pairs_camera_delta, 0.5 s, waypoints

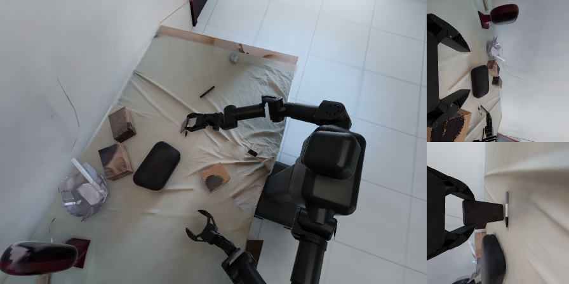R -175 -126 1418, -86 2 52, -15 94 -29, 69. L -113 379 1082, -78 -42 46, 57 -79 25, 92. Camera 1449, 0 -29 -96

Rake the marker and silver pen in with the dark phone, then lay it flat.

R: position x=-3 y=+0 z=+1 rotation rx=-0.1 ry=-0.6 rz=+0.2 grip=-42 | L: position x=+0 y=+0 z=+0 grip=-1
